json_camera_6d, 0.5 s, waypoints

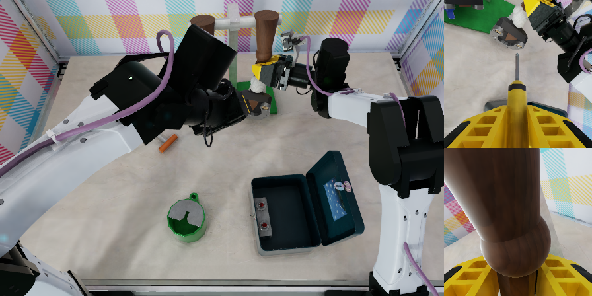R 93 -210 736, -93 -28 25, 37 -54 75, 29. L 22 -67 545, 46 -4 89, 82 -38 -44, 18. Camera 701, -2 -49 -87
{"right": {"position": [0.093, -0.210, 0.736], "rotation": [0.078, -0.790, -0.608, 0.366, -0.545, 0.754], "gripper": 0.029}, "left": {"position": [0.022, -0.067, 0.545], "rotation": [-0.351, -0.926, 0.142, 0.816, -0.377, -0.438], "gripper": 0.018}}

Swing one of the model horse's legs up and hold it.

{"right": {"position": [0.090, -0.192, 0.729], "rotation": [0.158, -0.970, -0.183, 0.340, -0.121, 0.933], "gripper": 0.000}, "left": {"position": [0.022, -0.067, 0.545], "rotation": [-0.351, -0.926, 0.142, 0.816, -0.377, -0.438], "gripper": 0.000}}
